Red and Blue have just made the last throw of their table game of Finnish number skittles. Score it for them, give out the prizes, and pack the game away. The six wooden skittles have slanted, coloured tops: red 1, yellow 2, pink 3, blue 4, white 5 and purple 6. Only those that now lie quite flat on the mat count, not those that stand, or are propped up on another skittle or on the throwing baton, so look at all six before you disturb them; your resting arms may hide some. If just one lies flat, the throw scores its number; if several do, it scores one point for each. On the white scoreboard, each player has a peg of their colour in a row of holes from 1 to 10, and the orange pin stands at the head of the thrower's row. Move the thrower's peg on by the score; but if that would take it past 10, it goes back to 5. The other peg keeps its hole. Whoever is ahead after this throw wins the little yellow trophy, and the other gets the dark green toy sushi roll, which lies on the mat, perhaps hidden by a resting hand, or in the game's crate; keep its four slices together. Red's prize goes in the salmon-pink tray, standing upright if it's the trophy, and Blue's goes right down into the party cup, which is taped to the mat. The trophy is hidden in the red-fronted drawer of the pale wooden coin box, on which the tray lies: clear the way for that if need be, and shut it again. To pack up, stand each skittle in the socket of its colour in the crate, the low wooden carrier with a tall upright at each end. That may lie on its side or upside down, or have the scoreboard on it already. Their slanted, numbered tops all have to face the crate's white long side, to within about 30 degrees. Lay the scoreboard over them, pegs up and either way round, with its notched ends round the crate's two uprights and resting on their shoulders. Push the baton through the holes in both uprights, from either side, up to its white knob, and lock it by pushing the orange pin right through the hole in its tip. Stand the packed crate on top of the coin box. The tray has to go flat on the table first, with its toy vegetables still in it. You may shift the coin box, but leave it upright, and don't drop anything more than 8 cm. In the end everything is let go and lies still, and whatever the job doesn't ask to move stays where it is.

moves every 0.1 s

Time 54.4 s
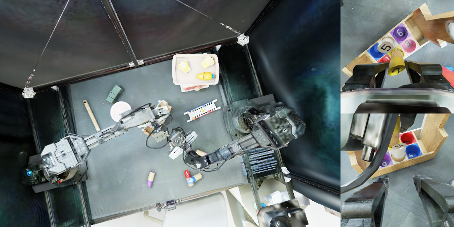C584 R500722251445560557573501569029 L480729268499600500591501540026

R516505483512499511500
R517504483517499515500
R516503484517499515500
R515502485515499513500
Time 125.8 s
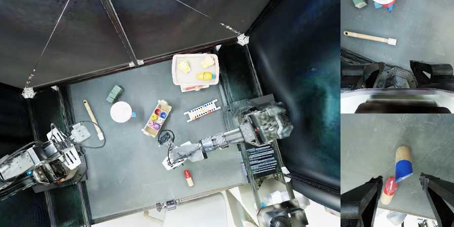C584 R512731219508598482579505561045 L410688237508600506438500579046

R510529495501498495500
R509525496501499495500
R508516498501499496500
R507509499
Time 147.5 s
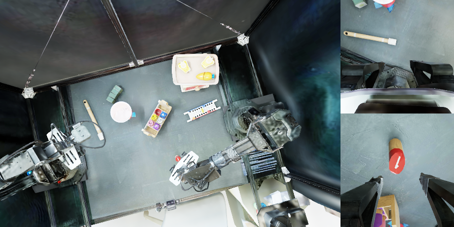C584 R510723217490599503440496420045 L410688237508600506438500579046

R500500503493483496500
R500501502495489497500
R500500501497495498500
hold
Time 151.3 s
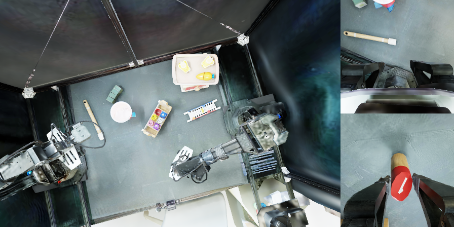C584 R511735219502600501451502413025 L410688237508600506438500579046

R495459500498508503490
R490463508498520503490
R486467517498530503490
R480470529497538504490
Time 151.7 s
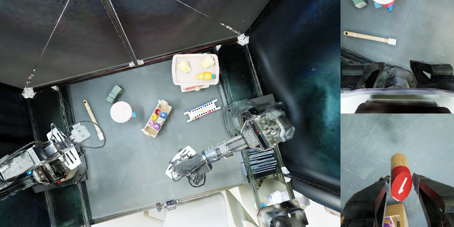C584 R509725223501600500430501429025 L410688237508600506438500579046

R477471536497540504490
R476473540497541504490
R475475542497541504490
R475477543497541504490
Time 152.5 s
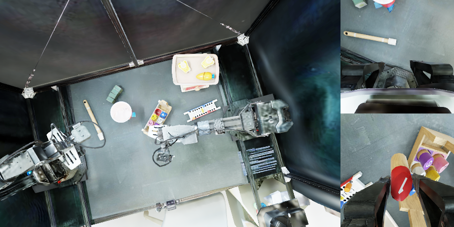C584 R496715253497600499403497524025 L410688237508600506438500579046

R475487545498541503490
R475490544498541503490
R476492543498541503490
R478495539498540503490
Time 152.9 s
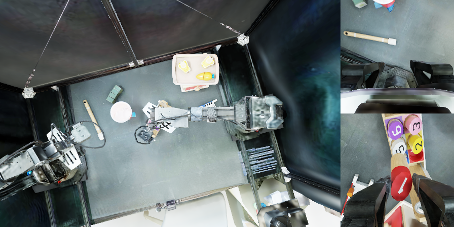C584 R489713268496600500427497569025 L410688237508600506438500579046

R479497535499539504490
R484506524499531503490
R488512515500524501490
R490519506500513500490
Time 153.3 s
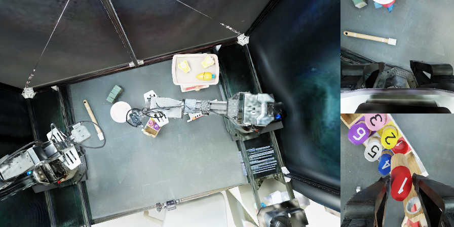C584 R486718276497600501457498590025 L410688237508600506438500579046

R492524503500505498490
R494521501
R496518501499501499490
R496509501
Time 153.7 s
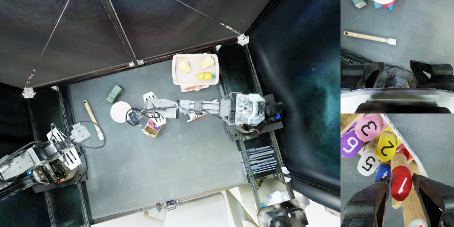C584 R485726276500600501459499591025 L410688237508600506438500579046

R497503501
R497498501
R497496501
R497496501
R497496502
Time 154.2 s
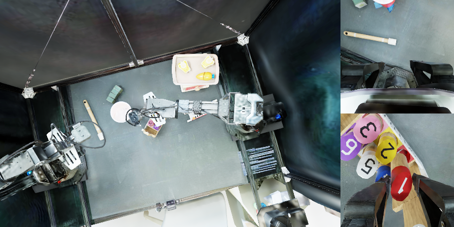C584 R485727276501600500460500591025 L410688237508600506438500579046

R497496501
R498497500
R498497500
R498498500
R499498500
R499498500
R499498500
R499498500
R499498500
R499498501
hold
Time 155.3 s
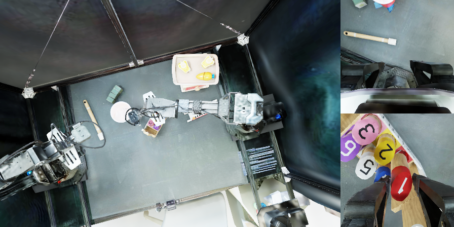C584 R484727276500600500460500592025 L410688237508600506438500579046

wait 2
R501499501
R501499502
R501501502
R501503501500499499490
R501504500
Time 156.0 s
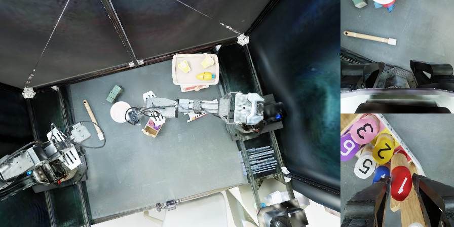C584 R484726277499600500460499592025 L410688237508600506438500579046

R500506500
R500507500
R501508500500500498490
R501510500
R501511500
R501513500500499497490
R501515500500499496490
R501516500500499496490
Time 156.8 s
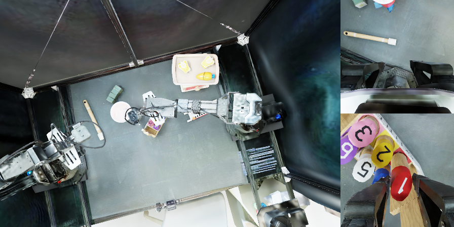C584 R483728277500600500460500592025 L410688237508600506438500579046

R501516500500499497490
R501513500
R502511500
R502510500
R502510500
R502510500
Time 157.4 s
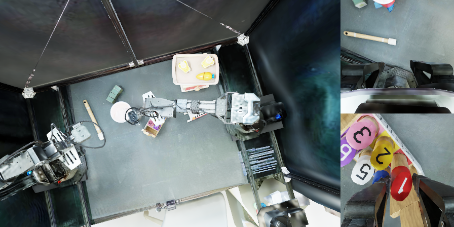C584 R483730277501600500460500592025 L410688237508600506438500579046

R502510500
R501508500
R502504500
R502502500
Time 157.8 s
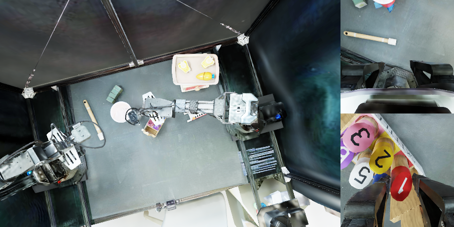C584 R483732277502600500460501592025 L410688237508600506438500579046

R502501500
R502502500
hold
R501500500500500499514
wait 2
R500500500500500500492
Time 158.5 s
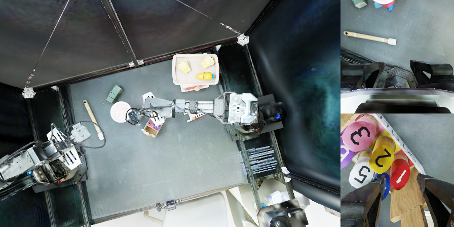C584 R484732277503600500460501591036 L410688237508600506438500579046

R499500500500500501491
R499500500500500500494
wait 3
R499492500500500502500
R499484500501500503500
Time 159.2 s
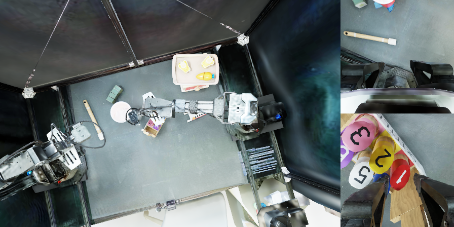C584 R484732277503600500460501591029 L410688237508600506438500579046

R498477500501500504500
R498472500501500505500
R498470500500500506500
R497469499500500506500
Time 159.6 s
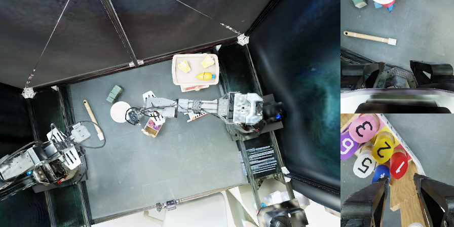C584 R484726277500600501459499591029 L410688237508600506438500579046

R498466500500500506500
R499463500500500505500
R507453500500501505500
R515446500500501504500
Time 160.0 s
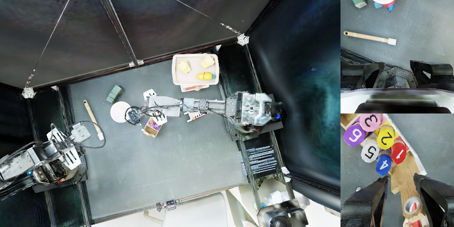C584 R485717277498600501459498591029 L410688237508600506438500579046

R533444502501501504500
R548448503501501504500
R564466504501501503500
R572484504
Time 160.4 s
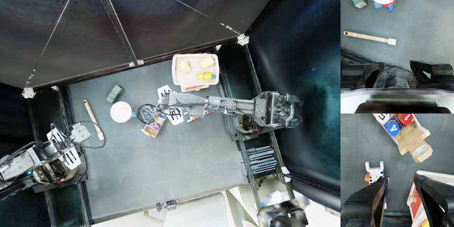C584 R503700277494600502459496591029 L410688237508600506438500579046

R574507504500501502500
R571522504
R565539503
R559550502500501501500
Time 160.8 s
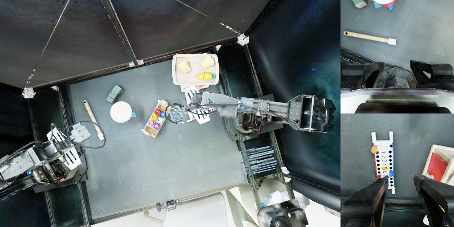C584 R527708279491600503460494591029 L410688237508600506438500579046

R549557501
R542560501
R530556501
R521549501
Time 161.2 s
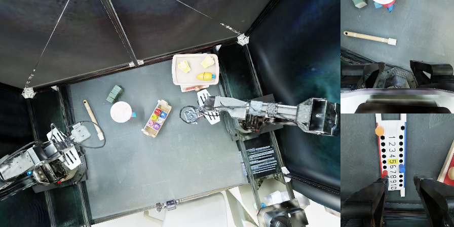C584 R540726279489599503460493591029 L410688237508600506438500579046

R512538500
R508530499
R505518499
R504511499
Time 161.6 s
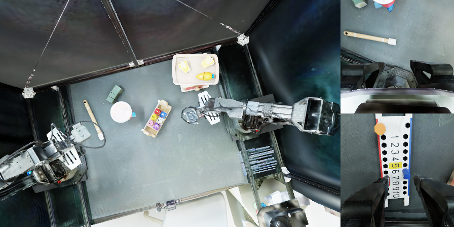C584 R541734280489599503460493591029 L410688237508600506438500579046

R504507499
R505506499
R504505499
R504505499
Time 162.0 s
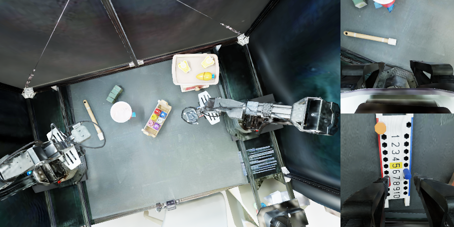C584 R542734279490599503460493591029 L410688237508600506438500579046

R503504499
R502502500
R502502500
hold
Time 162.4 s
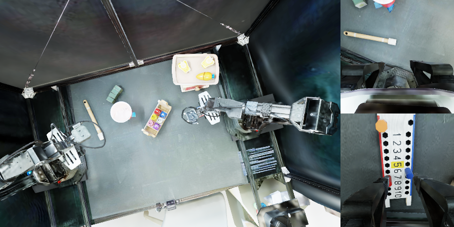C584 R542735279491600503461494592029 L410688237508600506438500579046

hold
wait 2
R500508499500500499531
R499516499500500498531
R499521499500500496519
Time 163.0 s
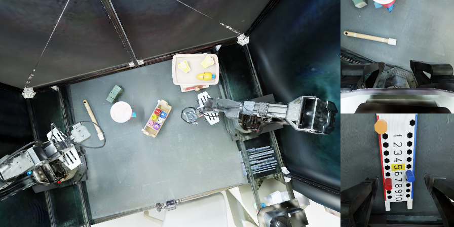C584 R542739280492600502461495592058 L410688237508600506438500579046

R500520499500500496500
R500518499499500496500
R500511499
R500509499
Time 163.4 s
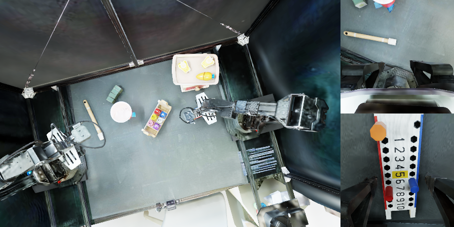C584 R542744280497600502461497592059 L410688237508600506438500579046

R499508500500499499500
R500508499
R500508499500499498500
R500508499
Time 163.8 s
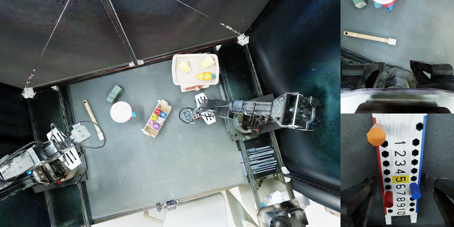C584 R542747279498600501461498592059 L410688237508600506438500579046

R500508499500499498500
R499506499
R499503499
R498502500
R499502499
R499502499
R499502499
R499502499
R499502499
R499502499
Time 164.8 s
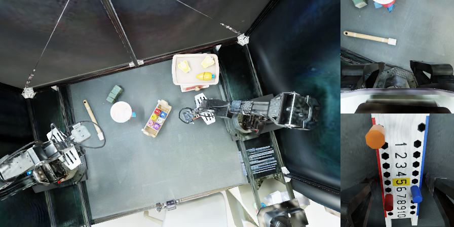C584 R543748280499600501461499592059 L410688237508600506438500579046

R499502499500499500460
R499502499500499500460
R500502499499500500460
R500502499499500500460
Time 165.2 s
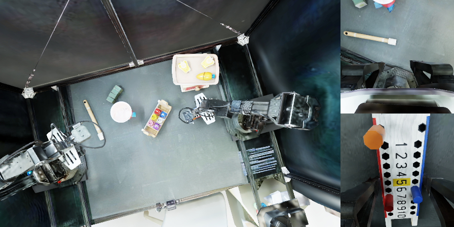C584 R542748280499600501461498592052 L410688237508600506438500579046

R500502498500499500460
R501490498
R501478499500500499490
R497464499500498500490
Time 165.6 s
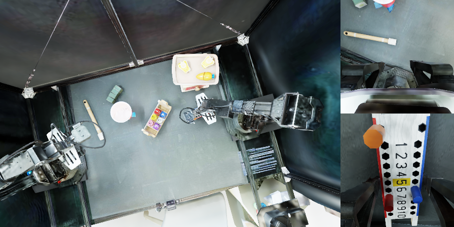C584 R544745279501600501461500592052 L410688237508600506438500579046

R490455499501495501490
R475446496501491502490
R465441493501487502490
R452440491500485502490
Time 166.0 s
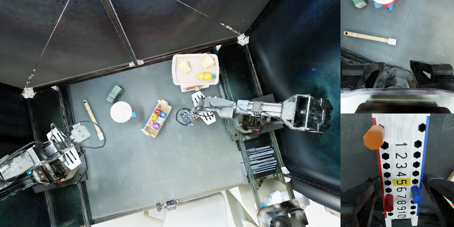C584 R536728278502600501452500588052 L410688237508600506438500579046

R446440490500485502490
R441445488500485502490
R439449486500484502490
R435454485500483502490
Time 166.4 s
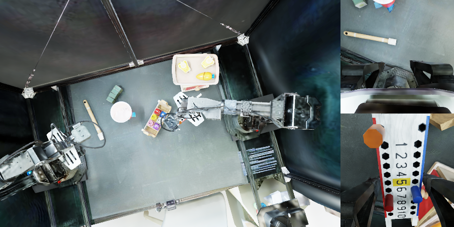C584 R517711275501600501437500577052 L410688237508600506438500579046

R433458484500482502490
R432467483500482502490
R431473483500481502490
R440487485500482502490
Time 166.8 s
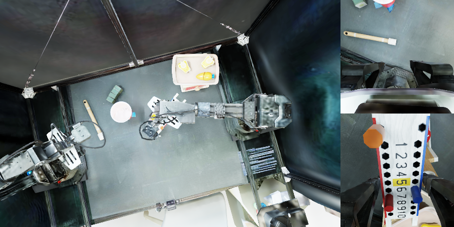C584 R495704270502600501421501562052 L410688237508600506438500579046

R450498487499484503490
R468505491499489503490
R481506493500492503490
R490500495500495503490
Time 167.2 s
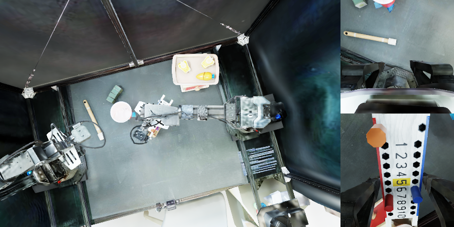C584 R485708269503600500414502552052 L410688237508600506438500579046

R493494495500497504490
R495490495500498504490
R495490495500498503490
R497490495500498503490
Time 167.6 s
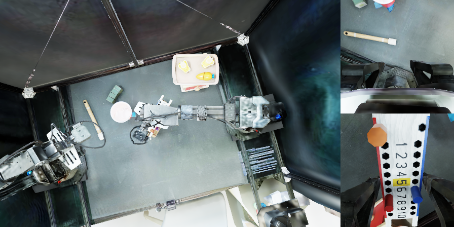C584 R484709268502600501414502551052 L410688237508600506438500579046

R497490495500498503490
R497491496500499503490
R498492499
R499493500
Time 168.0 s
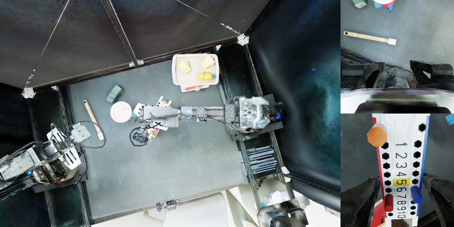C584 R484708267501600501413501550052 L410688237508600506438500579046

R499493501
R500495501
R500497501
hold
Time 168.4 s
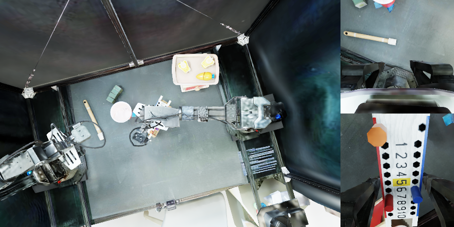C584 R483707267500600501413499550052 L410688237508600506438500579046

hold
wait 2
R500503499499500501490
R499506499498499501490
R500506499
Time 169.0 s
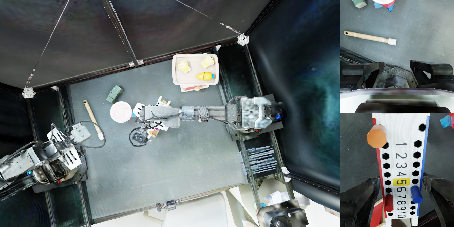C584 R483706267497600500413498549052 L410688237508600506438500579046

R503507500
R503506501
R503505501
R503505501
R503505501
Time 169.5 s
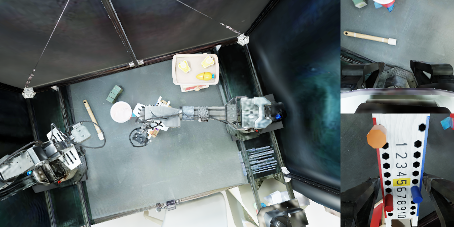C584 R483707266498600499413498549052 L410688237508600506438500579046

R503504501
R502502501
hold
hold
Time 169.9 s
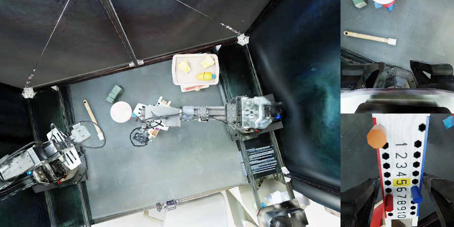C584 R483708267499600499413499549052 L410688237508600506438500579046

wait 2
R500501501
hold
R499501501
R499503501
R499505500
R500506500500500499490
R500508500
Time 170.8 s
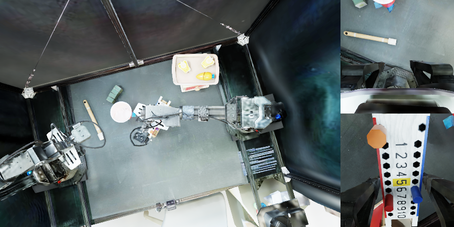C584 R483708267498600499413499549052 L410688237508600506438500579046

R500510500500500497490
R500511500500500497490
R500513500
R499514500
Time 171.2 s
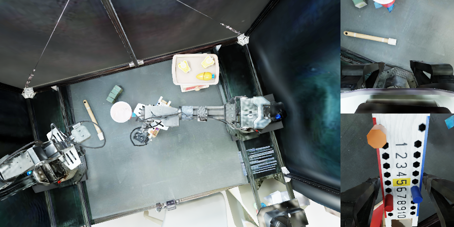C584 R483710267499600499413500549052 L410688237508600506438500579046

R499514500
R500515500
R500515500
R500515500
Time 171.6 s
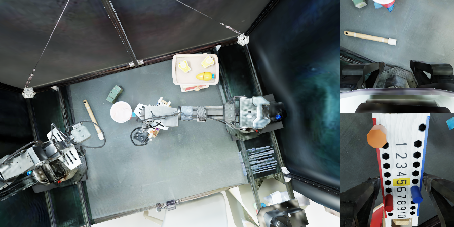C584 R483712267499600499413500549052 L410688237508600506438500579046

R500515500
R500515500
R500514500
R501515500
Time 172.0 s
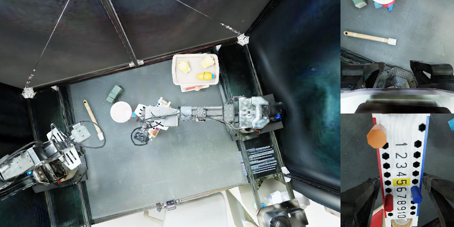C584 R483715267499600499413500549052 L410688237508600506438500579046

R501516500
R500515500
R500515500
R500515500
